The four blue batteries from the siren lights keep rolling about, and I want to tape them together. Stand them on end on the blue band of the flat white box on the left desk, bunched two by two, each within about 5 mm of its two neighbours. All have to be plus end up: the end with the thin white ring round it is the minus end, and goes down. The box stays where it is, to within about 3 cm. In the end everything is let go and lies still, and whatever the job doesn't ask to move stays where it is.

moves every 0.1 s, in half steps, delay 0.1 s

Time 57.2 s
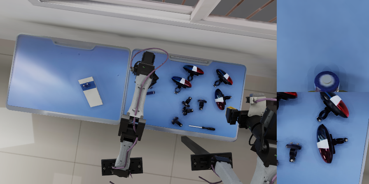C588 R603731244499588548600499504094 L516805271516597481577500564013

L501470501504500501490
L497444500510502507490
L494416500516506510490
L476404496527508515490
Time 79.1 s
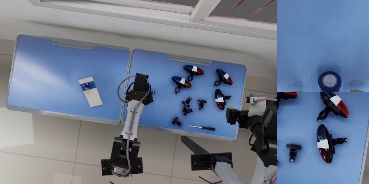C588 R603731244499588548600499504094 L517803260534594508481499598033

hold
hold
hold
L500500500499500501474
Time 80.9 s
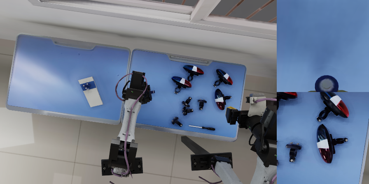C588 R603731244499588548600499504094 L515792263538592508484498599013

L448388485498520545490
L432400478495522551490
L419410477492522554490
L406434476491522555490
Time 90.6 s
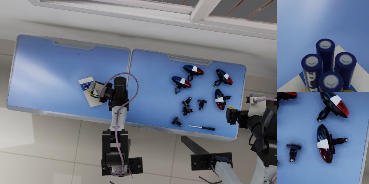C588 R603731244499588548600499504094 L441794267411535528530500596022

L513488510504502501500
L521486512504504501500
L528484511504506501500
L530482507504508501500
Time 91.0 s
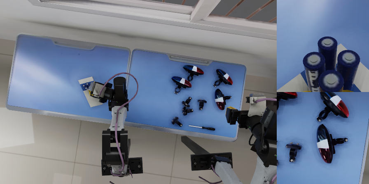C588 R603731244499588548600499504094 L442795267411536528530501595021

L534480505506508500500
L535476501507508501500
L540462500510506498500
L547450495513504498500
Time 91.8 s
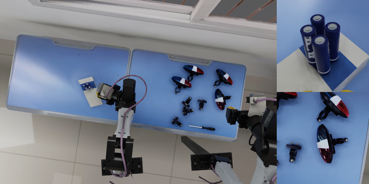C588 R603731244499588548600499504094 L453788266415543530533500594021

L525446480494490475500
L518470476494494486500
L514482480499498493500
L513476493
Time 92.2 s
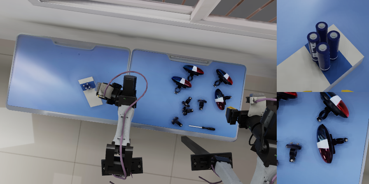C588 R603731244499588548600499504094 L454785264418553524529502596021

L511472500507500499500
L511470503508500500500
L511468506510500498500
L510468507511500500500
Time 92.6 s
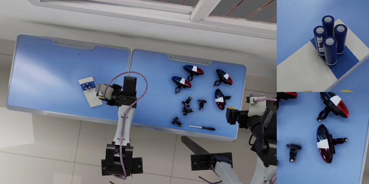C588 R603731244499588548600499504094 L455785262419554522529504596021

L509468508511500500500
L510466510511500500500
L510466510511500500500
L510466510511502500500
L509466511514502500500
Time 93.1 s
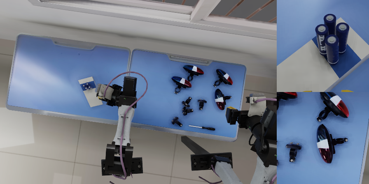C588 R603731244499588548600499504094 L455786262419554521528505596021

L510466513514502500500
L509466511514500500500
L510466510513500501500
L510466510511502500500
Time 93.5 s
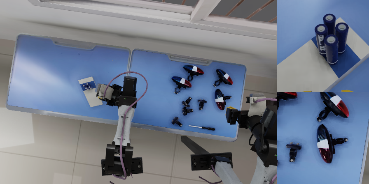C588 R603731244499588548600499504094 L455786262419554522528504596020

L510466510511502500500
L510466510511502500500
L510466510513500501500
L510466510513500501500
L507466510513500501500
L507466510511502500500
L507466510511502500500
L507466510513502501500
L510464510513500501500
L510466510513500501500
L507466510513500501500
L507464510513500501500
L507464510513502501500
L507466510513502501500
L507466510513500501500
L507466510513500501500
L509466508510500501500
L509466508510500501500
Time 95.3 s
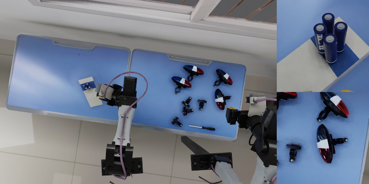C588 R603731244499588548600499504094 L455786262419555522528503596020

done
